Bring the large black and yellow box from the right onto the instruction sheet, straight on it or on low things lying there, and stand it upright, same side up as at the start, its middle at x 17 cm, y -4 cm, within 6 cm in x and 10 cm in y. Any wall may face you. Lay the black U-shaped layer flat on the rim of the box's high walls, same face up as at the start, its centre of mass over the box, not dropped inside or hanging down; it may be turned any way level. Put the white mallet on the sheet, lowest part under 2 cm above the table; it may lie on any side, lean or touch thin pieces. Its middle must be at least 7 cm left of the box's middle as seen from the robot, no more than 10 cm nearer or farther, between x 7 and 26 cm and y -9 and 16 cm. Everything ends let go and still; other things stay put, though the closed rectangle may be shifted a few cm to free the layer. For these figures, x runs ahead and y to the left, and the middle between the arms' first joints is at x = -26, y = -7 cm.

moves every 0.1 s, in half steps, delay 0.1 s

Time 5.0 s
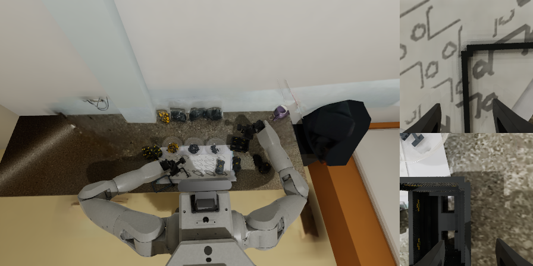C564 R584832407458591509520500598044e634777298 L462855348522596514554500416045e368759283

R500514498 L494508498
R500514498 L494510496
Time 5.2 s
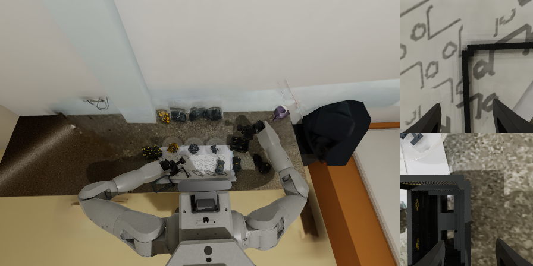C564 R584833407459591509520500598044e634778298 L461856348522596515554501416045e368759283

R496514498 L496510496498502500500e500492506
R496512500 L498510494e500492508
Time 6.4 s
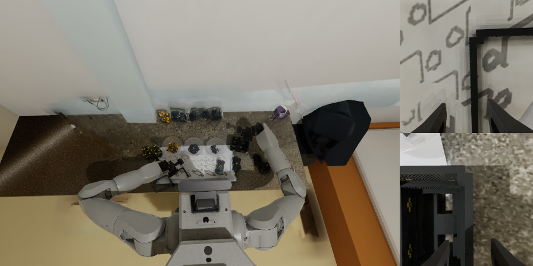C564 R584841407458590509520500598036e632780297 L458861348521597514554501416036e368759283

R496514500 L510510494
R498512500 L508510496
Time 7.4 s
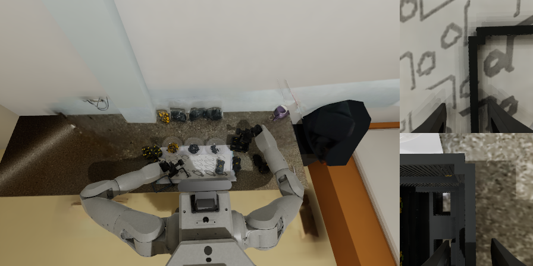C564 R584847407458590509520500598036e630782297 L458866348521597514554501416036e369761284

R496498502 L508514496
L508516496
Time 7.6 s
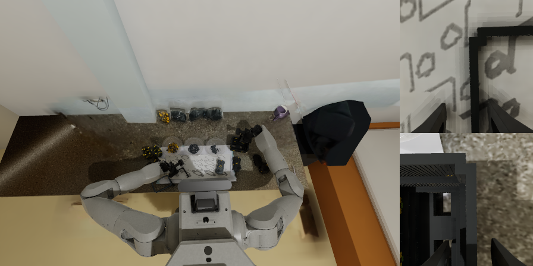C564 R584847407458590509520500598036e630782297 L458867348521597514554501416036e370761284

R500500500 L500500500
L500500500
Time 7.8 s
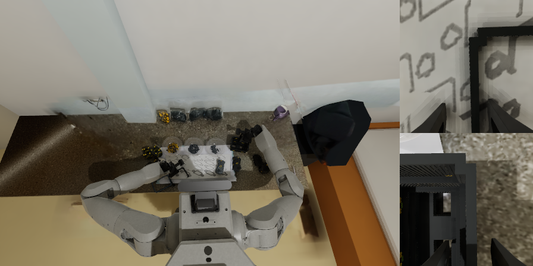C564 R584847407458590509520500598036e630782297 L458867348522597515554501416036e370761284

hold
L502502496
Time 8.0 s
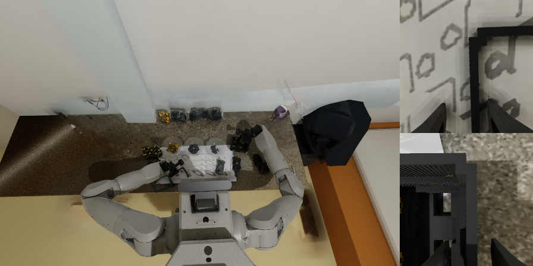C564 R584847407458590509520500598036e630782297 L458867348522597514554500416036e370761284

L502500496
L502496496
R500498500500500500464 L502496496500500500464
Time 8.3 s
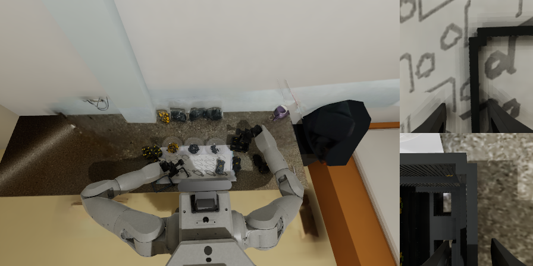C564 R584847407458590509520500598036e630782297 L458867348522597514554500416036e370761284

R500500500500500500464 L504498496500500500464
R500500500500500500479 L504500496500500500479
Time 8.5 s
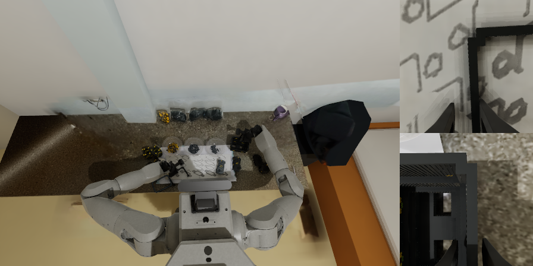C564 R584847407458590509520500598007e630782297 L458866349522596515554501416005e370761284

R500500500500500500494 L504498498500500500495
R500500500500500500494 L504498496500500500495
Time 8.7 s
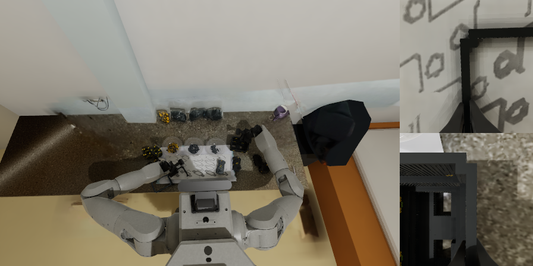C564 R584847407458590509520500598007e630782297 L458866349522596515554501416005e370761284

R500500500500500500494 L504498496500500498495
R500488500 L506494498
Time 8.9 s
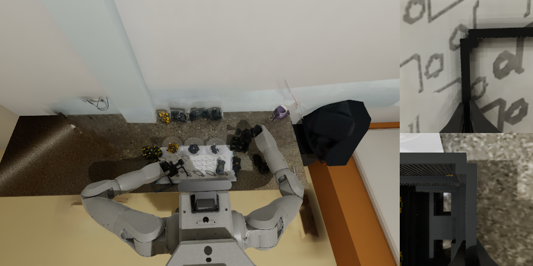C564 R584847407458590509520500598007e630782297 L458866349522596515554501416005e370761284

R500476500 L506490502
R502458500 L514486511
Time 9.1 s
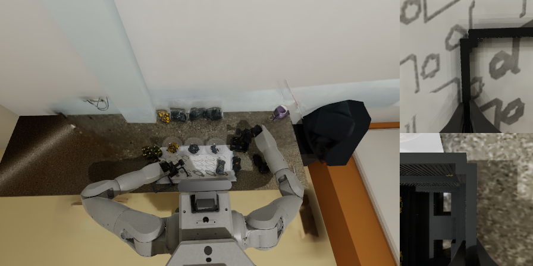C564 R583847406458590509519500598007e630782297 L459866348522596515554501416005e370761284

R498440500 L523484517
R506428504 L523476519
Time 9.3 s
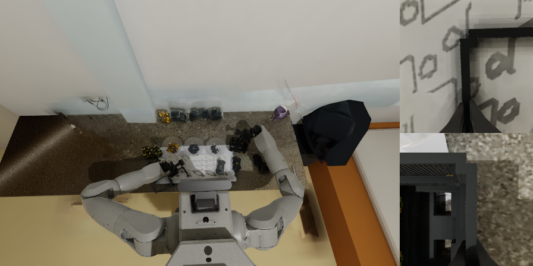C564 R582844404458591507518501598007e631781296 L459865348521597514554500416005e370761285

R508426510 L523472515
R505432512 L517470515
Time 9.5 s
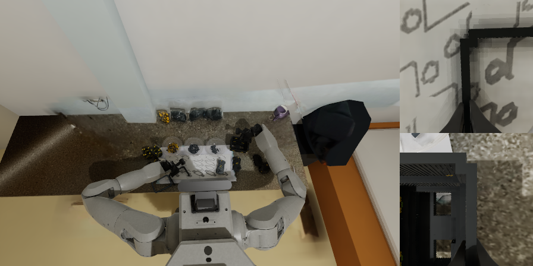C564 R583838405458591508519500598007e633779296 L461863349522597514554500416005e370761285

R504458508 L507482512
R502456504 L504460508
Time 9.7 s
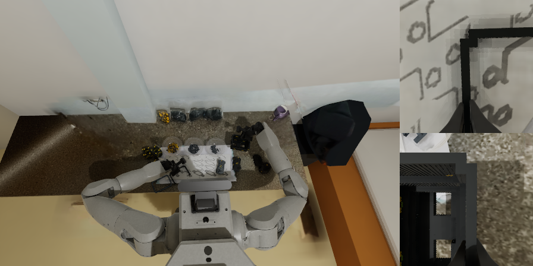C564 R583834406458591508519500598007e634778297 L462861350522596514554500416005e371761286

R502442502 L502434506
R502450504 L504444510
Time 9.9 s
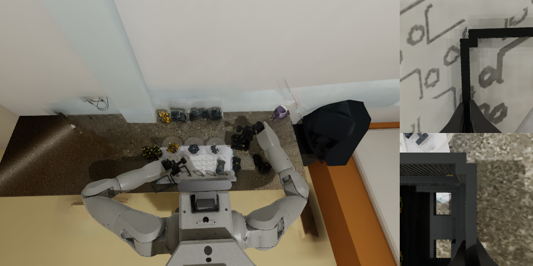C564 R583831404458591507519501598007e635777297 L464856349523597513553499415005e370760286

R505466512 L491476516
R506484508 L494498506
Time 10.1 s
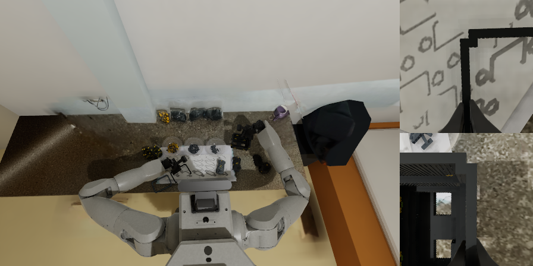C564 R583827406458590508519500598007e636776297 L464852351523596515553501415005e369758286

R504494502 L496502500
R502492502
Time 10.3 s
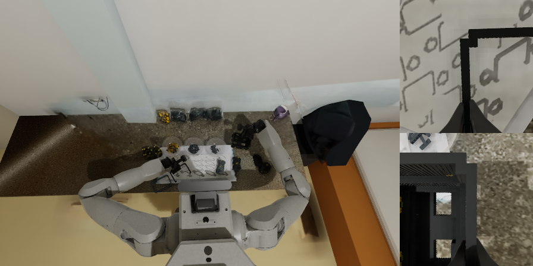C564 R583827406458590508519500598007e636776297 L464852351523596515553501415005e369758286

R502492502
R502494502
R502494502
R500494502
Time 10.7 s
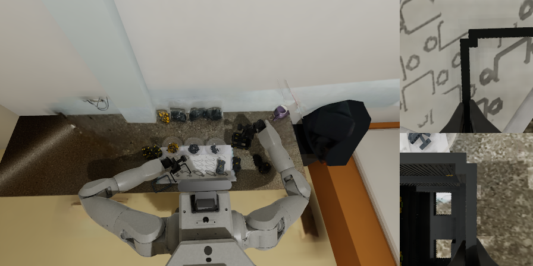C564 R583827406458590508519500598007e636776297 L464852351523596515553501415005e369758286

R500496502
hold
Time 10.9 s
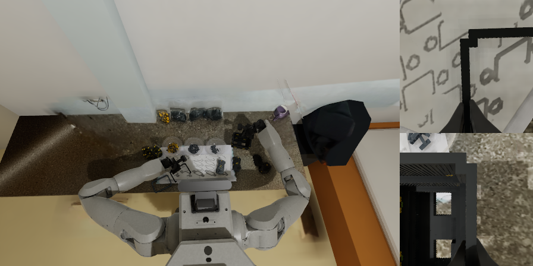C564 R583827406458590508519500598007e636776297 L464852351523596515553501415005e369758286

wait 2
R486498491 L498492502500506500495
R473498485500504500494 L494484504500512500495
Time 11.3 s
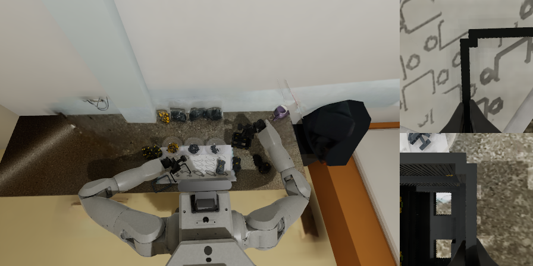C564 R583826406458590508520500598007e636776297 L464853350523596514552500415005e369758286

R451502474500506500494 L487470511500518500495
R438506465500506500494 L485454523504522500495
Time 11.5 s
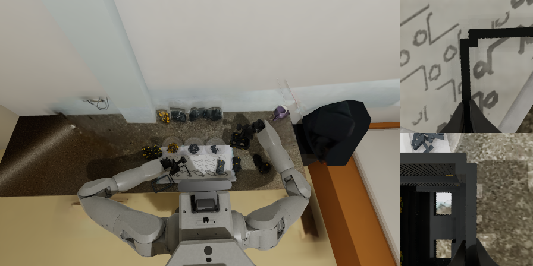C564 R579824404458590510522499598007e636776296 L462852349523597510547498412005e368755287

R438510461498504500494 L487452527506522500495
R438512459498506500494 L491454524504522498495
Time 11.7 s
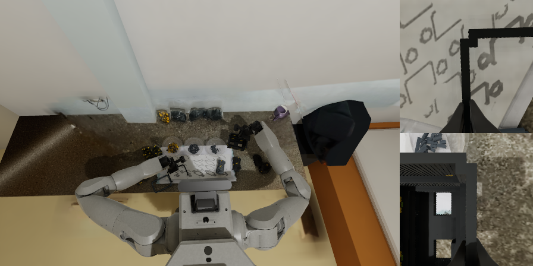C564 R574825400459591510524500597007e636778294 L460847351523597510540500408005e367752288

R436510461500506500494 L491458516502524498495
R428506461500506502494 L487456517502526500495e490480498
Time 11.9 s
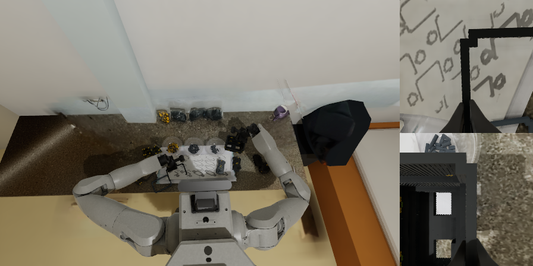C564 R568826397460591511527500596007e635779293 L459845351524597506531499405005e366748288

R428504461500506502494 L485454523504526500495e492486494
R430506463500506500494 L487464519504524498495
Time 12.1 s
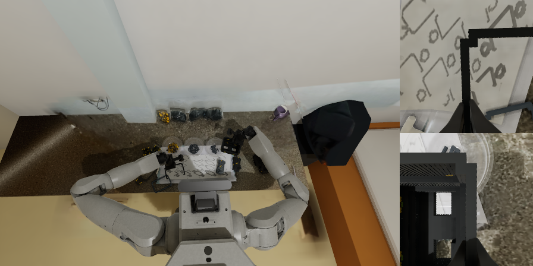C564 R561826393460591512530501595007e634782291 L457839356524597507522502402005e365746288

R430506461500506500494 L486476503498524498495
R428506461500506500494 L483474511500526500495
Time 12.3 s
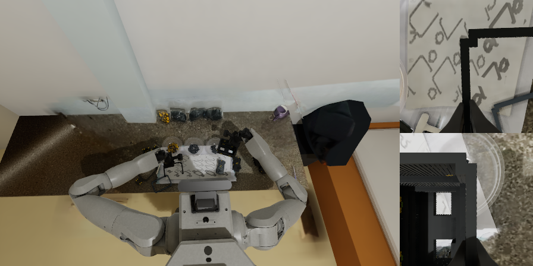C564 R555825390460591513533500595007e632784290 L456838352525597501513498401005e364745288

R426508459500506500494 L481468525504526500495e496496494
R426508459500506500494e445558473 L481466529506524498495e496504490
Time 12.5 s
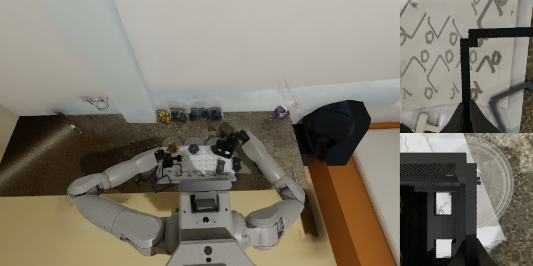C564 R549825387461591515535500594007e629787289 L454834355525597500503499400005e364743288

R426508457500506502494e363622438 L481480513502524498495
R416512452498508504494 L478494493496526500495
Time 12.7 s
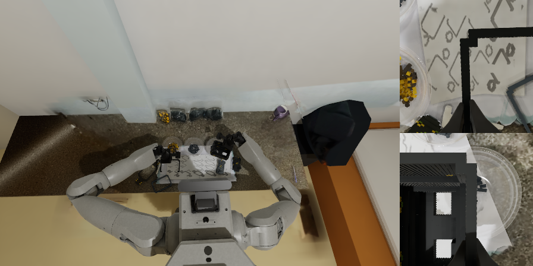C564 R545824386462591517537498593007e623793287 L452832357526597499495501400005e363743288

R403516440498508504494e308632417 L482484507500526500495
R391514433496512504494e294622411 L481470523504526500495e500500500
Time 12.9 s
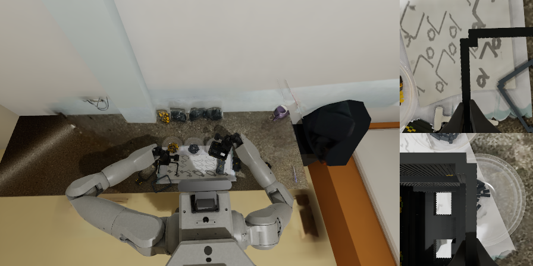C564 R541825383462591517537498593007e615800283 L450832355526597494485498401005e363742288

R385510431498514504494e282612406 L481466527504526500495e500502498
R383510427496516504494e272598402 L483480513500524498495
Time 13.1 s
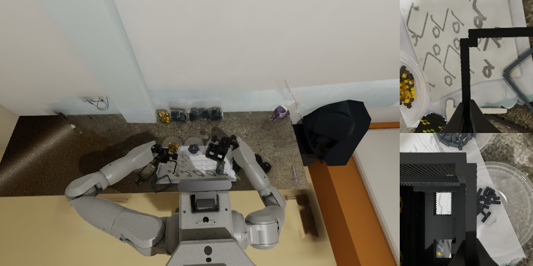C564 R535826380462591517538498592007e605806279 L448826361525597496476502403005e363742288

R379520426496516504494e280584398 L482492499496524500495
R377530424496516504494e289570394 L482482509500526500495
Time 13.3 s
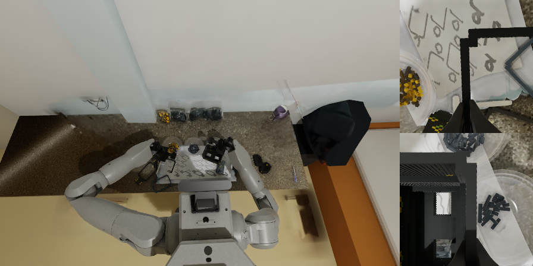C564 R530826377463591518540498592007e595811275 L447828358525596490467499405005e363742288

R381536427496514504494e305554395 L483474519502522500495
R389554431496512504494e317542394 L487476519504516500495
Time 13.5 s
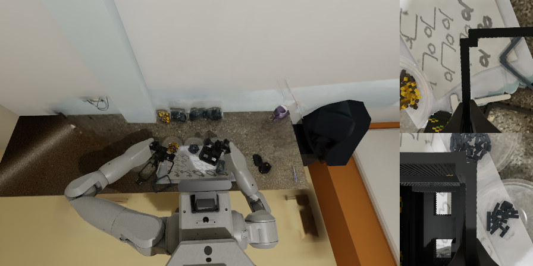C564 R524827374463591520543498590007e585815270 L445825360524596488460499409005e363741288

R401568435496508504494e331530394 L491484512502512500495
R416572444496504502494e350518403 L496490506500510500495
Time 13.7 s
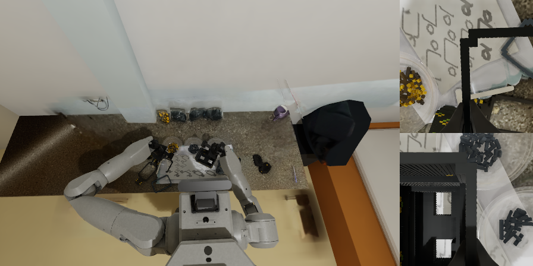C564 R518831371463591520545499589007e574817264 L444824360523597488456499410005e363740289

R438558459e381510425 L498492506e502508498
R455552470e409502442 L500494506e500508496
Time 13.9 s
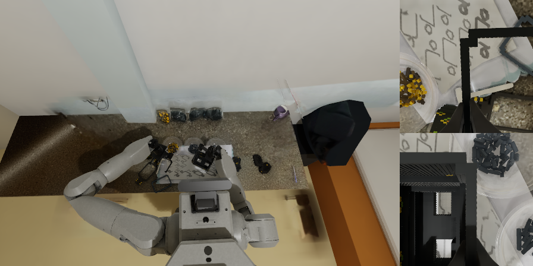C564 R513837367464591519546499589007e564818258 L443823362522597488454499411005e363740289

R471542481 L504500500
R482532489 L502506492
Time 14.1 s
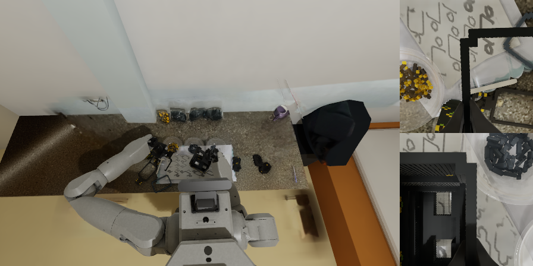C564 R509841364462591518546502589007e558819254 L443822362523597489454500411005e363741289

R494522498 L502504496
R494520496e473498483
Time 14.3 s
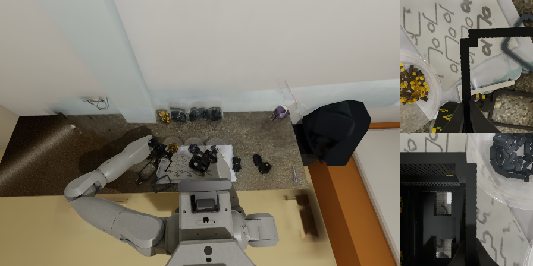C564 R510843365463591519546500589007e556819253 L443823362523597488454500411005e363741288

R490518494e471498483
R486516493
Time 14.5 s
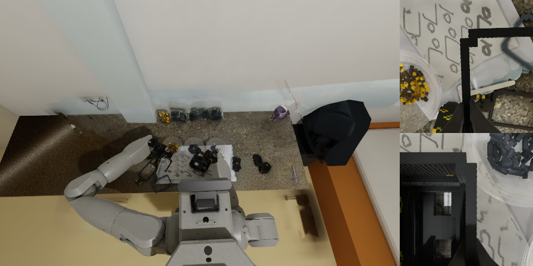C564 R510845366463591519547500588007e555818252 L443823362523597488454500411005e363741288

R488516491
R490518494
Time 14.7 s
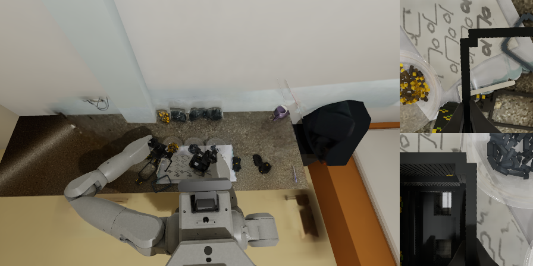C564 R510846365463591519546500589007e553818251 L443823362523597488454500411005e363741288

R490514494
R492508494
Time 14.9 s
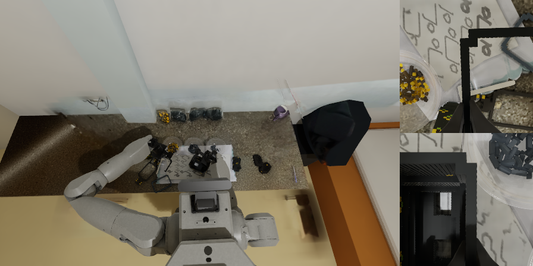C564 R509847365463591519546500589007e553818251 L443823362523597488454500411005e363741288

R494506494
R494506494
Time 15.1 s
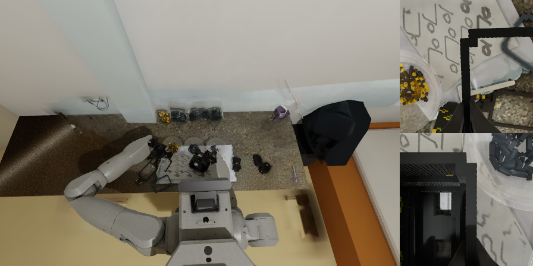C564 R509847365463591519546500589007e553818251 L443823362523597488454500411005e363741288

R494506496
R494506496
R496504496
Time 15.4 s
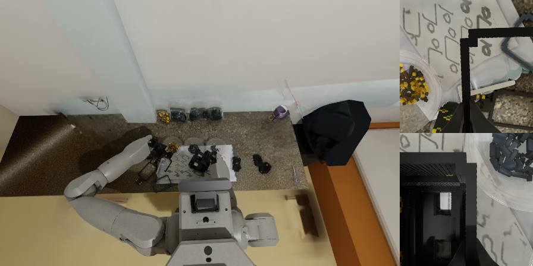C564 R509847365463591520546500589007e553818251 L443823362523597488454500411005e363741288

R500504496
R500504498
R500504498
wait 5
R500502498500500500526
R500502498500502500526
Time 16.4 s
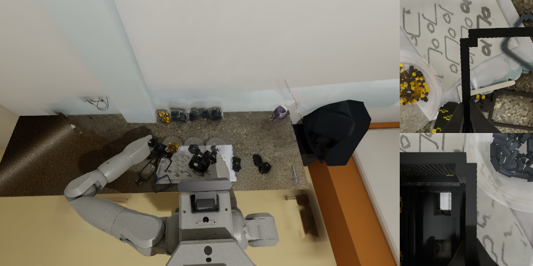C564 R509847365463591519546500589012e552818250 L443823362523597488454500411005e363741288

R500500500500502500519
R500492506
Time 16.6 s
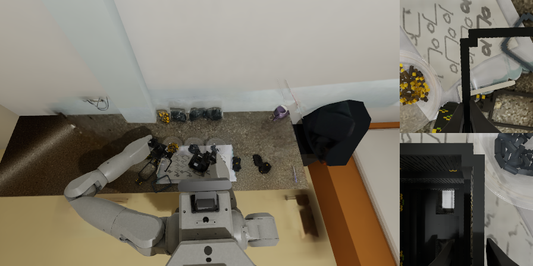C564 R509849363463591518546501589031e552818250 L443823362523597488454500411005e363741288

R500490508
R500492506
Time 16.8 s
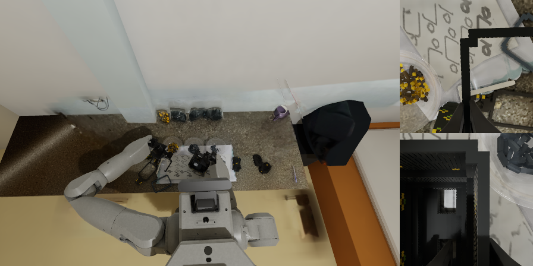C564 R509849363463591518546501589031e552818249 L443823362523597488454500411005e363741288

R500494504
R500472504
R500452502
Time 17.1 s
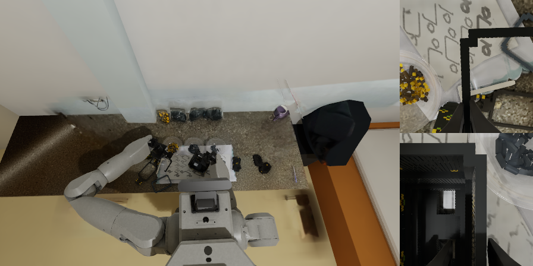C564 R509847364463591519546500589031e552818250 L443823362523597488454500411005e363741288

R514434505502498504500
R524428505504496506500
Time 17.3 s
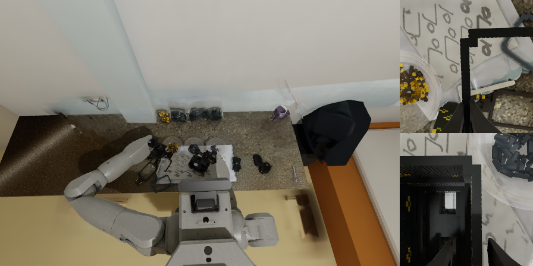C564 R508840364461590519546501589031e553818251 L443823362523597488454500411005e363741288

R530444503504496504500
R550462506506496510500 L512500501
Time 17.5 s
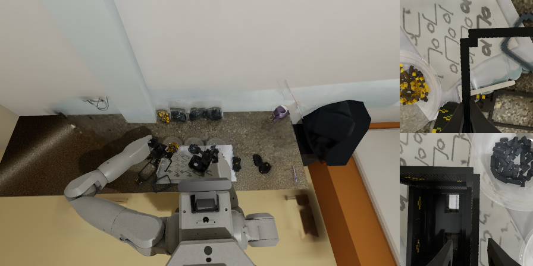C564 R511833364459589520545500590031e555818253 L443823362523597488454500411005e363741288

R562472503507492516500 L522500499
R576478501509490516500 L528500497
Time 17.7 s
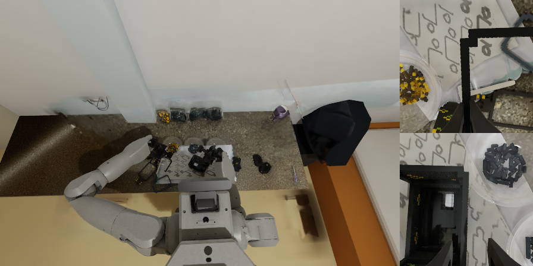C564 R516829366452585522542501591031e558819253 L444823362523597488454500411005e363741289

R546494492504494510500 L522500499
R542492494504494510500e556500493 L540500498
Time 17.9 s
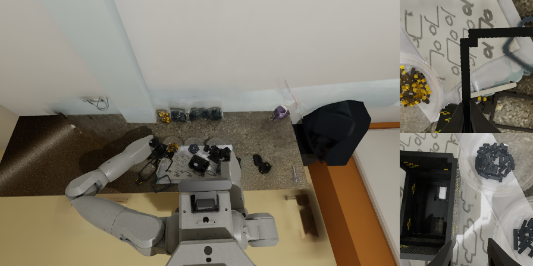C564 R524828366449583523541500591031e561819252 L446823362523597488454500411005e364742290

R550482496505490516500e572500495 L558502497
R580480500507490516500 L578500496
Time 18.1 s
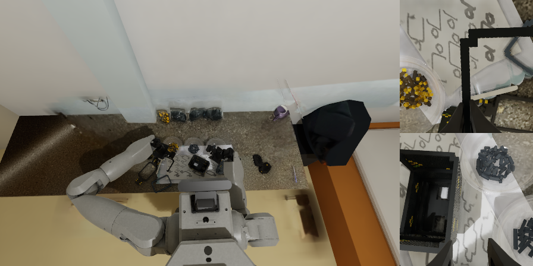C564 R523825365440577520535503594031e566819252 L450823362522597488455499411005e366743292

R570494505506498504500 L558500495
R544498496504494510500e562494495 L554502496
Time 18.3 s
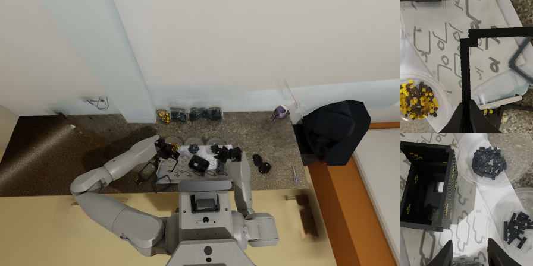C564 R536824367440576525537499593031e571819252 L457823361523597488453500412005e368744295

R536494492503486520500e574492495 L562502495502498500495
R572496497505486518500 L576504495e533534530
